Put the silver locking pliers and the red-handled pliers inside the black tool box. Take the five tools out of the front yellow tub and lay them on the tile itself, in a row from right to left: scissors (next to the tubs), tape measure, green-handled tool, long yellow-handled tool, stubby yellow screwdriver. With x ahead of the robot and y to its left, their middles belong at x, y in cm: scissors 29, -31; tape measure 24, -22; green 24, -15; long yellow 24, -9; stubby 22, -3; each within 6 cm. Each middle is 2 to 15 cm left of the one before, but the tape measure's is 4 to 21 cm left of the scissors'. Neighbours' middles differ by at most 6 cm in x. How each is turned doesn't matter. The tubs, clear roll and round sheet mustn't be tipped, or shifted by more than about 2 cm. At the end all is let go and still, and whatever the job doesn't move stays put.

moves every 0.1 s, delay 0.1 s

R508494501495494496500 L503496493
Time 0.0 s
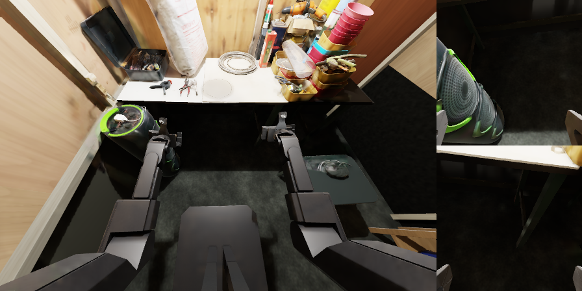C559 R576626353510550586599485498099e583606235 L439633345490556582599516502099e435607228

R514489503490488492500 L507493487500500499500
R533473509488484485500 L511489478500500498500
R538462514486479482500 L514486474500499498500
R538459514486477481500 L517483473500499498500
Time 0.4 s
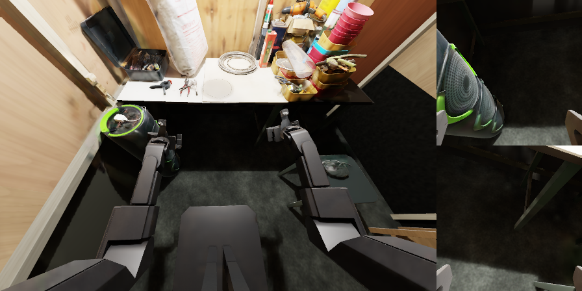C559 R583625352501566575594474521099e596600239 L441631340489557581599515503099e436607223

R538465512484478481500 L518481473
R538473510482479481500 L517481474501500498500
R540476510481479481500 L518482473
R541476509481480482500 L518482473501500497500
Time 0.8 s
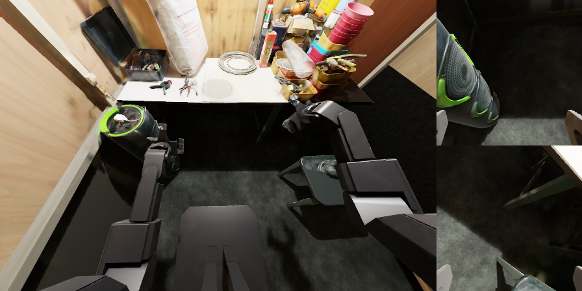C559 R595612355498583556570461560099e616582255 L446625329489559580599513504099e439608214

R542476510481481482500 L518482473501500497500
R539479506480480482500 L517483473500499498500
R537481503479481483500 L518482473500499498500
R535483498479482483500 L518482473501500497500
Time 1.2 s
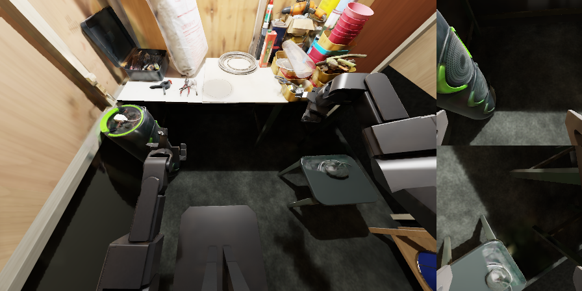C559 R608602357508594532533467588099e624562271 L451620319489560579599511506099e444608205

R533484495479482483500 L517482473501500497500
R529486491480481483500e502437529 L515483472
R525487490480481483500e502416528 L517482473500499498500
R535483468485483482500 L516482473500499497500e505494480
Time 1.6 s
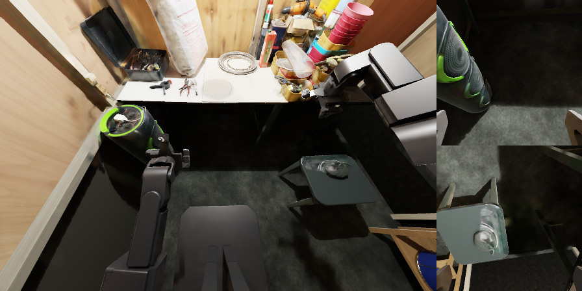C559 R616597356522597512500488599099e625542282 L457614308489561579599509507099e448606196

R543478449491487485500e532449471 L517482474500500496500e502494480
R535486433497491490500 L516482473
R514497429500493496500 L513482473501500499500
R500505427499491497500 L515483472500499497500
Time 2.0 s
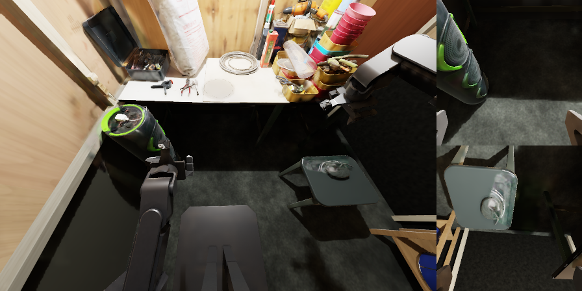C559 R630590338537593508485498599099e635524272 L463609298490562578600506508099e451604189

R492510423498491498500 L516483472499499497500e505491480
R492509423498491498500 L516482473500499497500e500491482
R492508421498491499500 L516482474
R494507425498492498500 L514484472500500498500
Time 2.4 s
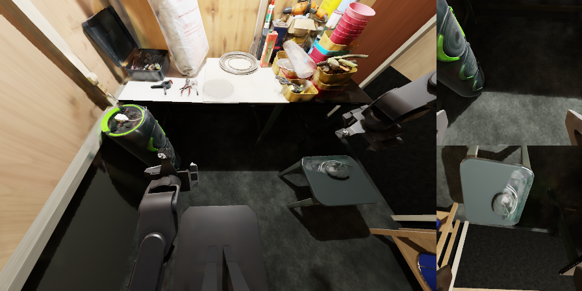C559 R631592310540591512477498597099e646519250 L468603288490563577599503510099e454601181

R493506427498493499500 L514484472499499497500
R493505446498494500500 L514484477500499496500e501491486
R493504459497496500500 L511487481e493494492
R494503482 L508492491
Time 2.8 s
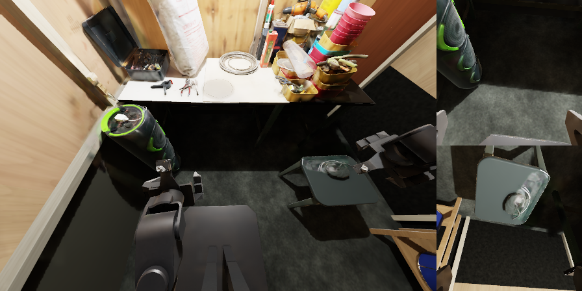C559 R632593287541590514470499595099e649511232 L473598278491564576599500513099e457597173

R495504490 L503498495
R499502494 L500498499
R499502494 L500498499
R499502494 L500498499
R499502494
R500502495
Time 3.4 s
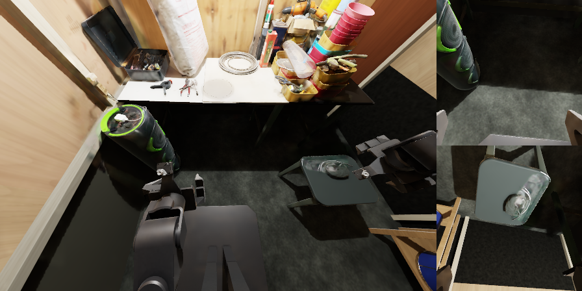C559 R630594285541590515469499595099e649510231 L474597276492564576599500511099e455596172

R500501497
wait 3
B505501499
B510502499
B515503499
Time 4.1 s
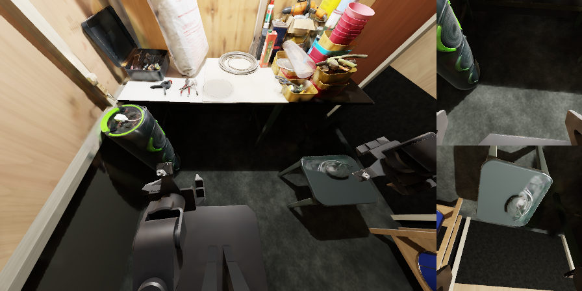C559 R630594284541590514469500595099e649510231 L474597276492564576599500511099e455596172

B518505500
B520505500
B520506500
B520505500
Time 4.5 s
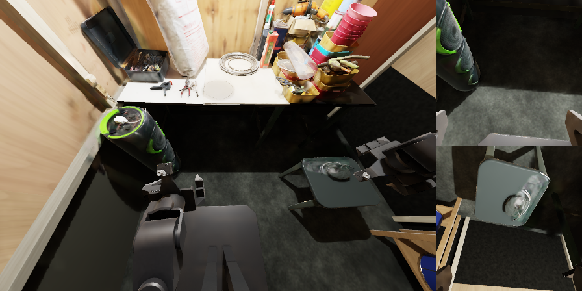C559 R630594282541590513469500595099e648509229 L473596275492564576599500511099e454596171

B520505500
B519505500
B519505500
B519505500
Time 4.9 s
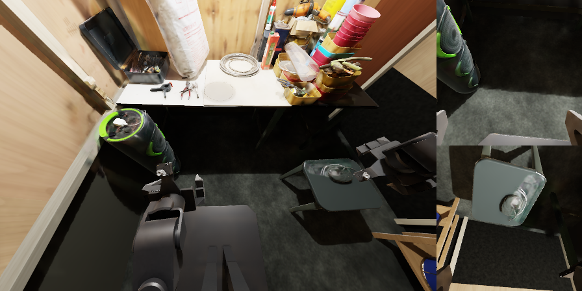C560 R629595284541590513470500595099e647510231 L473597278493564576599500510099e452596174

B519506500
B520506500
B520506500
B520505500
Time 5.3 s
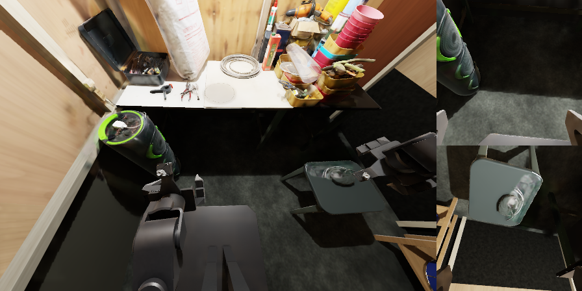C559 R624594284541590514469500595099e643510231 L468596277492564576599500511099e448596172

B520505500
B519505500
B519505500
B519505500
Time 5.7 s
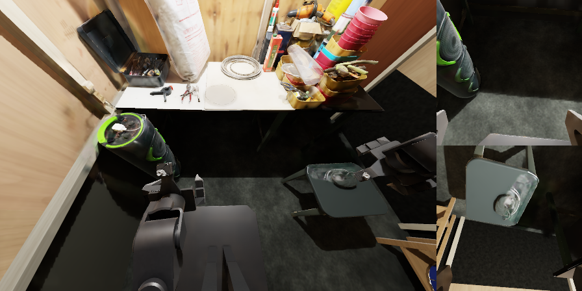C559 R624593283541590514469500595099e643509229 L468596275492564576599500511099e449595171

B519505500
B520505500
B520505500
B520506500
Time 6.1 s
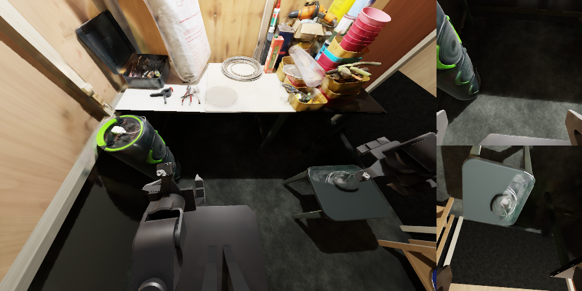C560 R627599283541590513470500595099e645515230 L471602277493564576599500510099e450601173

B520506500
B520506500
B520505500
B519505500
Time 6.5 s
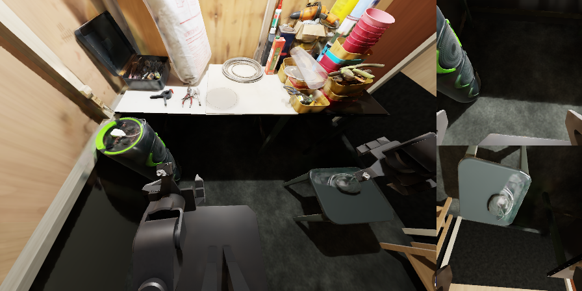C560 R628595281541590514469500595099e646511228 L471597273492564576599500511099e452597169

B519505500
B519505500
B519505500
B520505500
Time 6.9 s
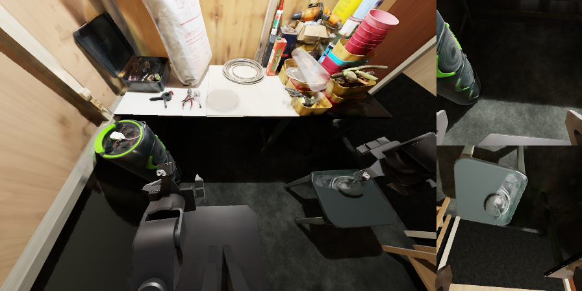C559 R632593286541590513469500595099e650509233 L476595279492564576599500511099e456595175

B520505500
B520505500
B520506500
B520506500
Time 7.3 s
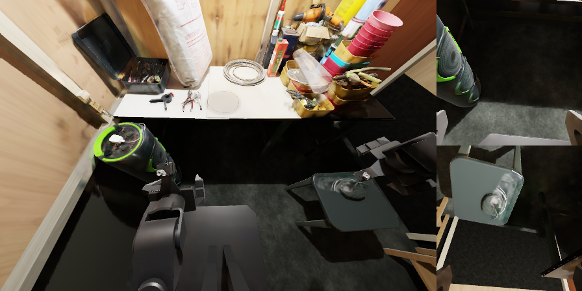C559 R628596281541590513470500595099e647512228 L472599275492564576599500510099e452598171

B519506500
B519505500
B519505500
B519505500
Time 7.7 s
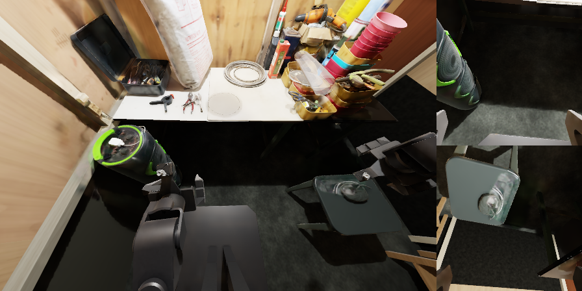C559 R627593284541590513470500595099e645509231 L470596278492564576599500510099e450595174

B520505500
B520505500
B520505500
B520505500
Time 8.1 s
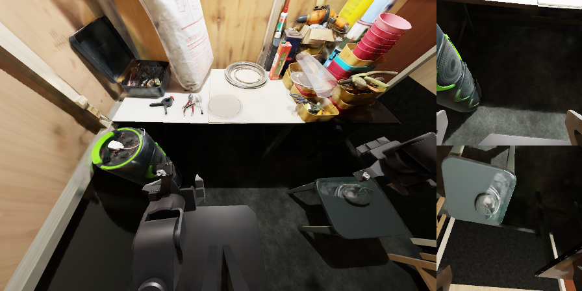C560 R627591287541590514469500595099e646507233 L471594279492564576599500511099e451593175

B520506500
B519506500
B519506500
B519505500
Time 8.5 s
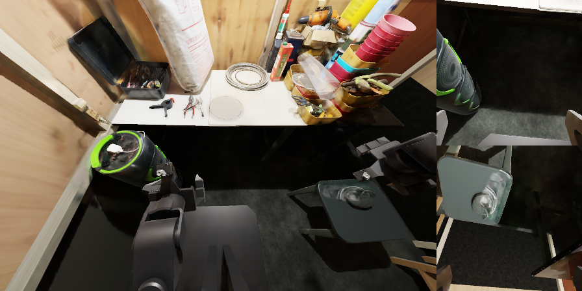C559 R630591283541590513470500595099e648507229 L474594276492564576599500510099e453593172

B519505500
B520505500
B520505500
B520505500
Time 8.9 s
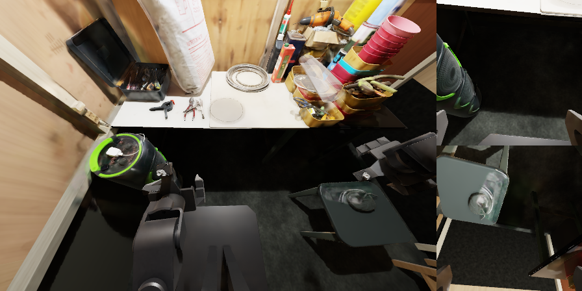C559 R629594288541590514467500594099e649510235 L473597277490564576599500513099e455596172

B520505500
B520505500
B519505500
B519506500
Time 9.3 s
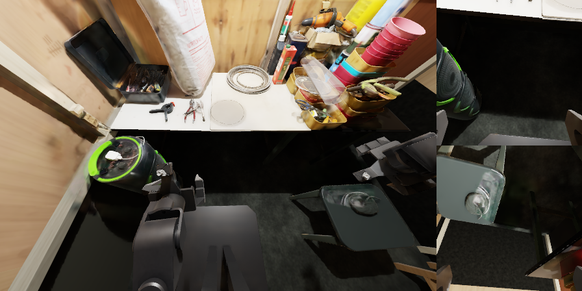C560 R632589286541590514469500595099e651505232 L476592278492564576599500511099e457591174

B519506500
B519506500
B520505500
B520505500
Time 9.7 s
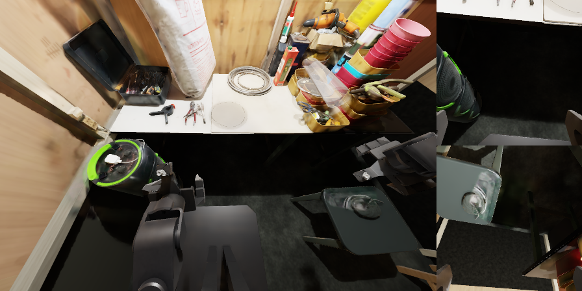C560 R629594287541590513470500595099e647510234 L472597281493564576600500510099e452596178

B520505500
B520505500
B520505500
B519505500
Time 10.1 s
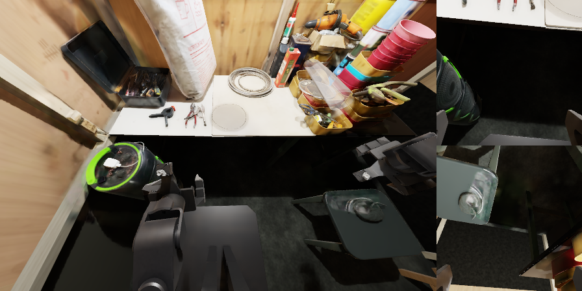C560 R629594284541590514469500595099e648510230 L473596276492564576599500511099e454596172

B519505500
B519505500
B519506500
B520506500
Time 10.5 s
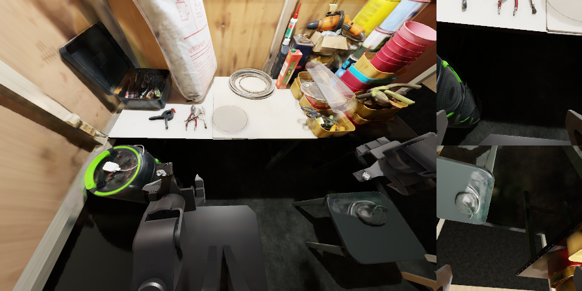C559 R629594280541590514469500595099e648510227 L473597272492564576599500511099e453596168

B520506500
B520505500
B520505500
B520505500
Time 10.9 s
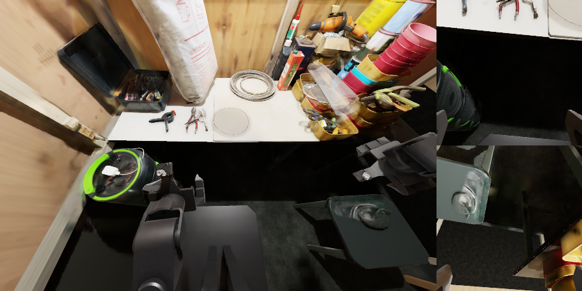C560 R628591284541590513470500595099e647507230 L472594277492564576599500510099e452593173

B519505500
B519505500
B519505500
B519505500
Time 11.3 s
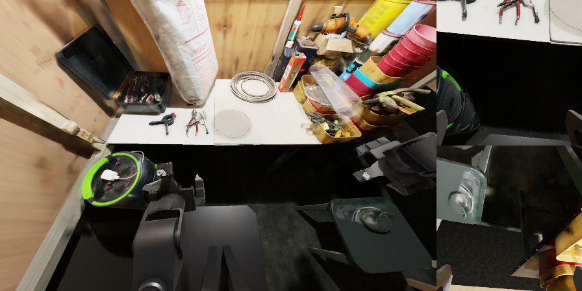C560 R627595285541590514469500595099e646510232 L471597277492564576599500511099e452596173

B520505500
B520506500
B520506500
B520506500
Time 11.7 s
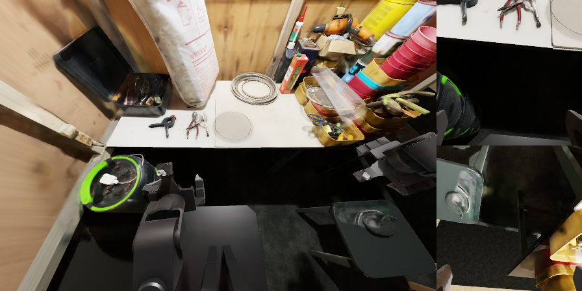C560 R628593283541590513469500595099e647508230 L472595276492564576599500511099e452595172

B520505500
B520505500
B519505500
B519505500
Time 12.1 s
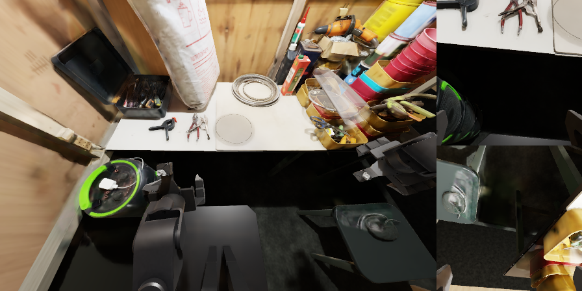C559 R626595283541590513470500595099e645510230 L470597277492564576599500510099e450596173

B519505500
B519505500
B520505500
B520505500
